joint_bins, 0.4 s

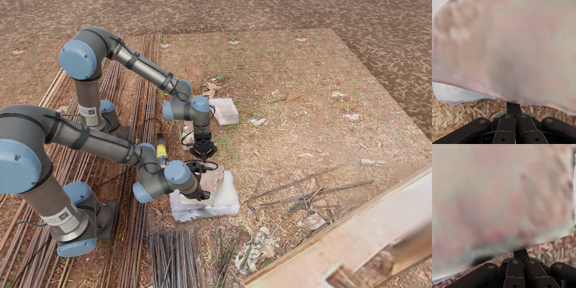R joints -76 -92 -134 -29 100 -56, 460 -229 180, 21 23 -95, 93 -35 12, 0. L joints -101 -106 -112 -49 77 77, 491 -41 183, 1 -24 -97, -100 -2 0, 0. Camera 480 -802 1145, 6 67 -74, 100 -9 0

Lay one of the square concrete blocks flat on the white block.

128 125 127 132 128 128 0 128 126 127 131 128 128 0
